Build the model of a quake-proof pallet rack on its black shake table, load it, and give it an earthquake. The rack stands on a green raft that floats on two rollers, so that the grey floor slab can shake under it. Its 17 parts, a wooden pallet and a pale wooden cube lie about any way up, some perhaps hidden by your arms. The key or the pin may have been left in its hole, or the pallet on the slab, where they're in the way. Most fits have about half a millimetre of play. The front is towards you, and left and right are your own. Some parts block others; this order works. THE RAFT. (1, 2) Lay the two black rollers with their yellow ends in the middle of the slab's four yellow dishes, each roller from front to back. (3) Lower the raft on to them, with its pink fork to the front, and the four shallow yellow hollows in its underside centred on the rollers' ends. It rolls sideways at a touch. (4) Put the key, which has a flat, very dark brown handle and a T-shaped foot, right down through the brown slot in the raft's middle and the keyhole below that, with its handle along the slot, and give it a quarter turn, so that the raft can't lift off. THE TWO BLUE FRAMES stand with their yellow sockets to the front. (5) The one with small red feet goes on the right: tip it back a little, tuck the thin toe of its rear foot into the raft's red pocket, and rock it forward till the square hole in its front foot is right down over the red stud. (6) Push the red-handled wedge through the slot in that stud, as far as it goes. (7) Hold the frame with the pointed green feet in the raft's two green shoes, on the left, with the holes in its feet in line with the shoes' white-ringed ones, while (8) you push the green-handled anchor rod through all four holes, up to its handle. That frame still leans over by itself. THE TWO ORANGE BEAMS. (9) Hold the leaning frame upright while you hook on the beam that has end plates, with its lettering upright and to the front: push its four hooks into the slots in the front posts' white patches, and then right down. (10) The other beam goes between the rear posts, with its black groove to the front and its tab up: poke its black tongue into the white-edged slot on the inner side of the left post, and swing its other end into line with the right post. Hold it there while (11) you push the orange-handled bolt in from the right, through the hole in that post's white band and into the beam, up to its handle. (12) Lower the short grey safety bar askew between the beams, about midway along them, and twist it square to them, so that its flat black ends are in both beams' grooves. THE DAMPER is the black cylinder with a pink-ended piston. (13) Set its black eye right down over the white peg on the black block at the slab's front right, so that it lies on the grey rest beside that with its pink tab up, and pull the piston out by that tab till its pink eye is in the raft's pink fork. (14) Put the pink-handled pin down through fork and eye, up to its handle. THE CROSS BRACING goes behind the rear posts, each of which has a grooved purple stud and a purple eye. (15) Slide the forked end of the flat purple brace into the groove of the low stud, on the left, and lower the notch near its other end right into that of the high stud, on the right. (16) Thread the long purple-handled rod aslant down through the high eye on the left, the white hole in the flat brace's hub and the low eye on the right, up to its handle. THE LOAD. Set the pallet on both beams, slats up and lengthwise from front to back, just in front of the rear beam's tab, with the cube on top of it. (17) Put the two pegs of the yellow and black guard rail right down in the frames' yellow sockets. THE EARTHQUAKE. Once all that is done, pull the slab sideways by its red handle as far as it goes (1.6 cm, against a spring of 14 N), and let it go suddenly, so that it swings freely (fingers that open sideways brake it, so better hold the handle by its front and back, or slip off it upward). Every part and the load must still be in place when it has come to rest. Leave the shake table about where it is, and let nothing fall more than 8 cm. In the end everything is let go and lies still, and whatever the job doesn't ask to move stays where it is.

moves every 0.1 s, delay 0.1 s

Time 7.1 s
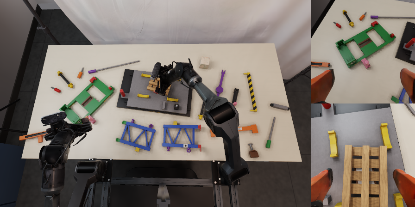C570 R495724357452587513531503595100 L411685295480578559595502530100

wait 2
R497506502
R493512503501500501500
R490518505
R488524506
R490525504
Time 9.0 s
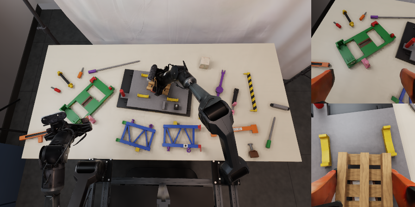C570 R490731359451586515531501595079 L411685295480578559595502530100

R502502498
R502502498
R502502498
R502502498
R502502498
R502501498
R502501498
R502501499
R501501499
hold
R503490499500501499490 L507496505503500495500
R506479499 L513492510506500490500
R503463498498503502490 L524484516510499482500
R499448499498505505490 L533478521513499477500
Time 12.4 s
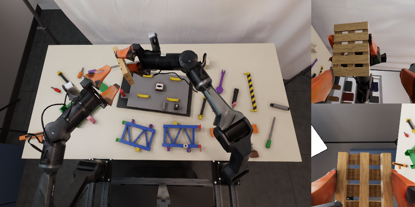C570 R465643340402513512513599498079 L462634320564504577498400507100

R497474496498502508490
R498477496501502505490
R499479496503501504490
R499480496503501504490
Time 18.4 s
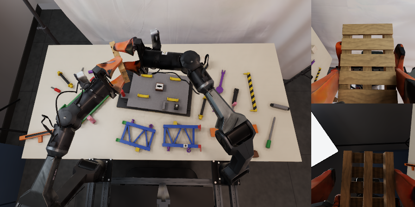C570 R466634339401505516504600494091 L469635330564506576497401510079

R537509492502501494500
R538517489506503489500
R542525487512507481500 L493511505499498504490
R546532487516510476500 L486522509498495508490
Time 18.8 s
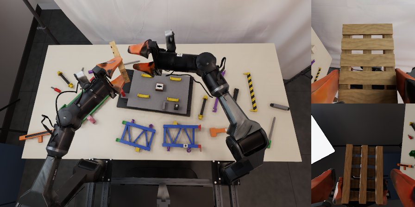C570 R478635337402511519511599499091 L469635330564506576497401510079

R549536486517511472500 L477535513498493513490
R552538487518511472500 L471543516497492516490
R554539488517511472500 L462550517496491519490
R556539488517510472500 L455553518495490521490
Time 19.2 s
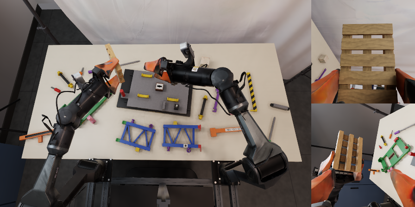C570 R494644329411533532540590516091 L461645334557515581508401513079

R557537488517510472500 L450555515494490522490
R558536487517510473500 L447555513494490523490
R560535486517509473500 L445553509493491523490
R560535486516509474500 L444551506493492523490
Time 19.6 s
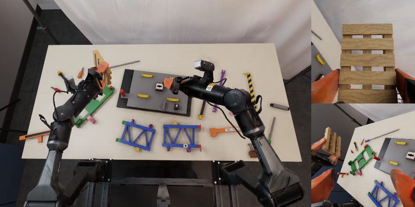C570 R510653324426548547563573527091 L447660339543529585526405520079

R560534485516509474500 L442549502492493523490
R560533485516509474500 L441548500492494523490
R559531484517508474500 L440546497491495523490
R558529484517507474500 L439544496490496522490
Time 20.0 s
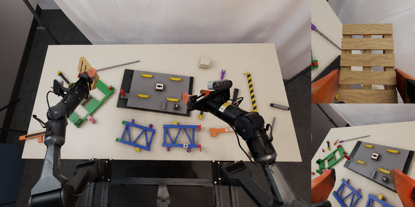C570 R529662317445556562583545532091 L428675342525545586546416530079

R553526485516507477500 L438539494490497522490
R548524486515506479500 L437535494490497522490
R539520489513505482500 L436534491489499522490
R532518491511504485500 L435533489488499522490
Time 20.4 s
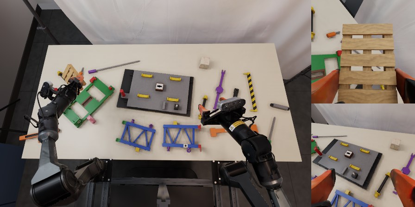C570 R548671309466554577594513532091 L404690340507559580564436542079

R521514493508503490500 L434535486487500522490
R514512495505502494500 L434535484487500521490
R507508498502501497500 L436537481486502520490
R502506500 L437538479485503519490
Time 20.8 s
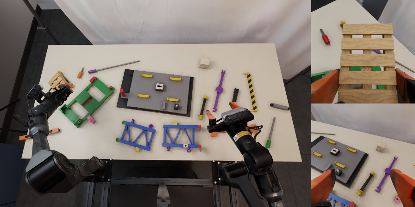C570 R555674306475549583595498530091 L384703336493570571576457549079

R500505502 L440540476484504517490
R500505502 L442542473484505516490
R500505502 L447545471484506514490
R500505502 L451547470483507513490
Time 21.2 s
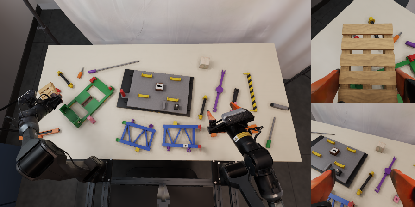C570 R555674305475549583595497530091 L367715330485578560583477551079

R500504502 L459545471485507511490
R500503502 L465542473486507509490
R500502501 L474535478489506507490
R500502501 L479530482492504505490
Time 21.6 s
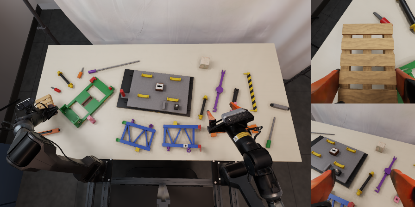C570 R555675306475549584595498530091 L353731320480586548589495546079

L488522489494503504490
L493517494496502503490
L496508497
L497503498
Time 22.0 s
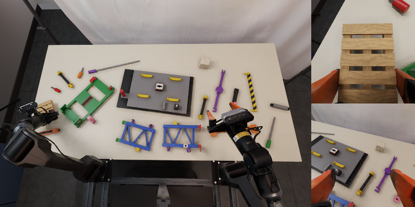C570 R555675306475549583595498530091 L349741316480589542591502541079

L498500499
L498500498
L498500498
L498500498
hold
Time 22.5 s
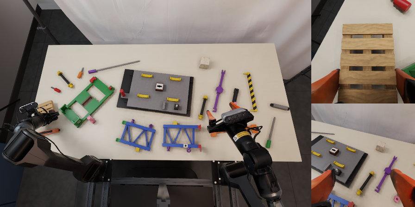C570 R555675306475549583595498530091 L348741316479589541591503541079

hold
hold
L502506498
L504512496500499498490
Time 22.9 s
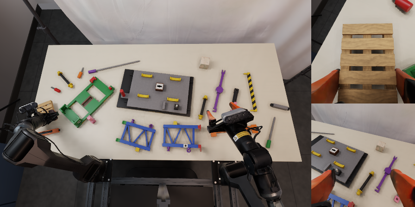C570 R555675306475549583595498530091 L348741316478588541591503541079

L504515497
L503516497
L499512500500500501490
L497508502
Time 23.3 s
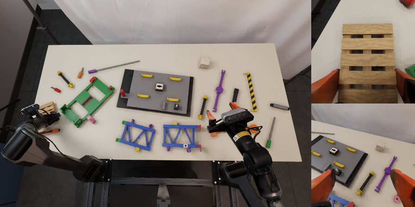C570 R555675306475549583595498530091 L349745315479589541591502542079

L498504502
L500502502
hold
L501500502
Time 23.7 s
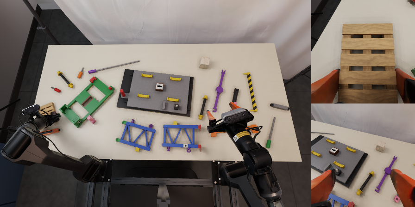C570 R555675306475549583595498530091 L347747315477588541590504543079

L501500502
L501500502
L501500502
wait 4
L500499501500501500514
L500499501500501500514
L501500500500501500512
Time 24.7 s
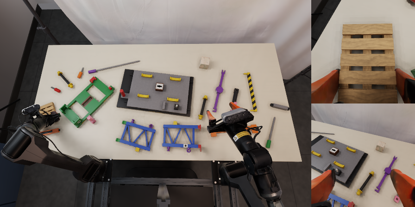C570 R555675306475549583595498530091 L347747315477588541590504543085

hold
L502501500
L502501499
hold
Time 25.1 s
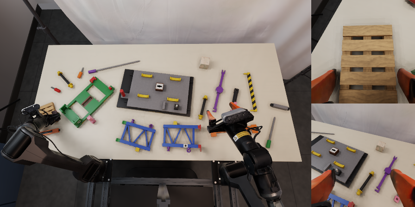C570 R555675306475549583595498530091 L347746315477588541591504542091

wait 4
L503494498
L505487496501501499500
L506479492
L505474489
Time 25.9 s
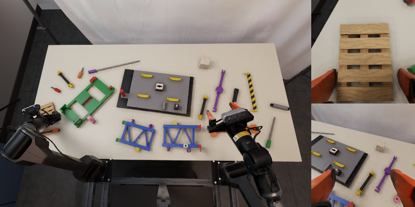C570 R555675306475549583595498530091 L348746315478589541591503541091

L506474487
L508476487500500500500
L522481494499503498460
L535485500498506497460
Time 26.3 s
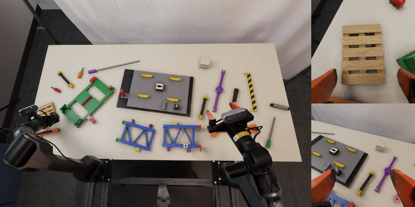C570 R555675306475549583595498530091 L352738311480588542592502539084

L552486504498510496467
L562486506499512495486
L566483504500511496500
L567481502500510498500
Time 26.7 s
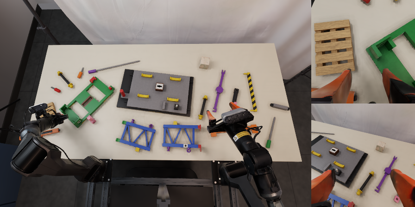C570 R555675306475549583595498530091 L369733312489590542596498529044

L564481497500509500500
L562483494501509501500
L555490491500509501500
L549496489499509501500
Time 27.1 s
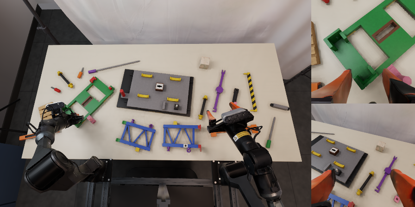C570 R555675306475549583595498530091 L391728311496590543598497517044

L538501490498508501500
L529504491498507501500
L518507496499505501500
L511509499499503500500
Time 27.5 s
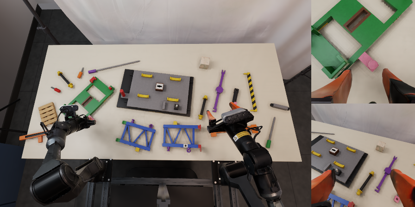C570 R555675306475549583595498530091 L404729307501591540600496507044

L503505502
L499502503
L497500503
L497500503
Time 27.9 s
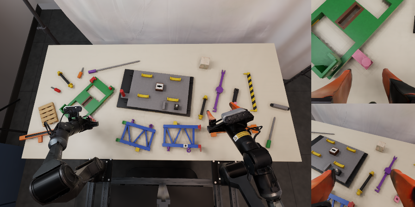C570 R555675306475549583595498530091 L407731306503592539600495504044

L497500503
L497500503
L498500502
L498500502
hold
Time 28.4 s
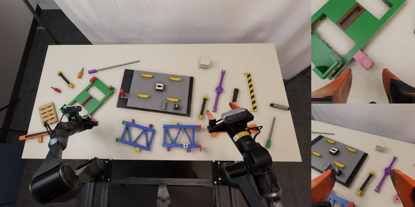C570 R555675306475549583595498530091 L407731307502592539600496505044

hold
hold
hold
L500505503
L500510505
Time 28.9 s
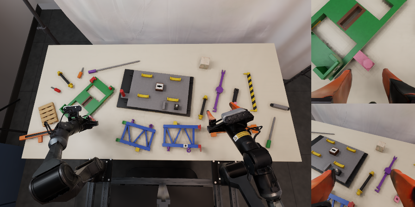C570 R555675306475549583595498530091 L407731307502592540600496505044

L501515507
L501518508
L501518508
L501517507
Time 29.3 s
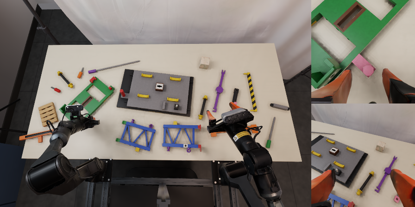C570 R555675306475549583595498530091 L407735309502592540600496505044

L501512505
L501509503
L501505501
L501503500
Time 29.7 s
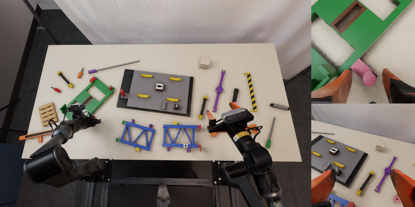C570 R555675306475549583595498530091 L407739312501592540600496505044

L501501499
L501501499
L501501499500500500460
L501501499500500500460
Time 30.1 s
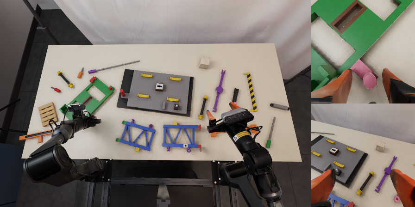C570 R555675306475549583595498530091 L407740312501592540600496505044

L501501499500500500471
L501500499500500500486
L501500499500500500486
L501500499500500500486
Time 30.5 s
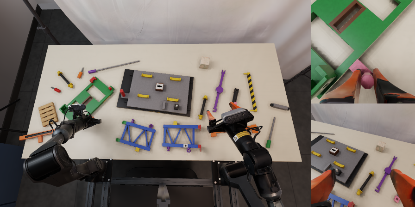C570 R555675306475549583595498530091 L407740312501591540600496505015

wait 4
L500498500
L500495502
L501492503501501500490
L500491505
L499489505
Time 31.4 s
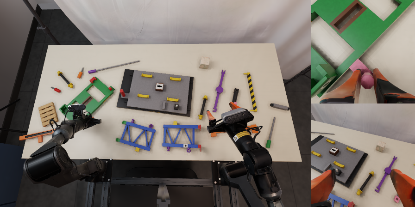C570 R555675306475549583595498530091 L407739312500592540600497506015

L500488505
L499487505
L499487505
L500487505
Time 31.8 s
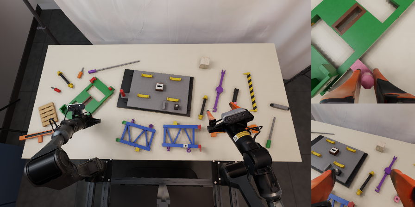C570 R555675306475549583595498530091 L407737312500592540600497505015

L499486504
L499486504
L499486504
L499485505
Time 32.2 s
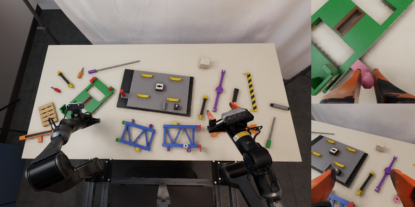C570 R555675306475549583595498530091 L407735312501592540600497505015

L498485505
L498487505
L498487505
L497486505
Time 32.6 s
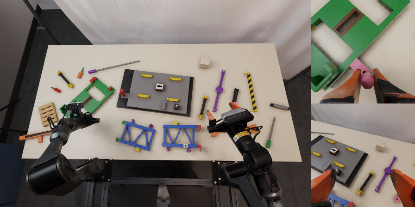C570 R555675306475549583595498530091 L408733311502592539600496505015

L497488505
L498491504
L498493503
L497493503
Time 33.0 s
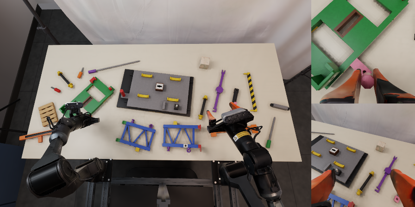C570 R555675306475549583595498530091 L408731311502592539600496505015

L498493503
L498494503
L497494503
L497495503
